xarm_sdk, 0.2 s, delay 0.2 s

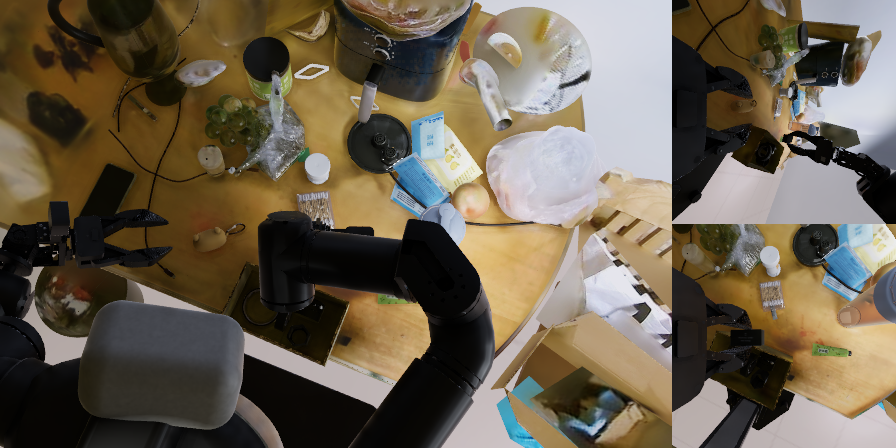R 347 -28 124, 1 -1 -100, -93 -37 -1, 32. L 305 233 127, 50 -78 -37, -80 -58 14, 49. Camera 131 -184 1410, 24 9 -97, 37 -93 0
right.set_servo_cartesian([347.4, -28.3, 124.2, -179.7, -0.6, -68.2])
right.set_gripper_position(293)
left.set_servo_cartesian([305.4, 232.6, 127.1, 159.3, -66.7, -35.2])
left.set_gripper_position(453)

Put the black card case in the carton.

right.set_servo_cartesian([268.6, 20.7, 129.2, -180.0, -0.5, -61.3])
right.set_gripper_position(0)
left.set_servo_cartesian([305.6, 232.8, 127.0, 159.3, -66.7, -35.2])
left.set_gripper_position(460)
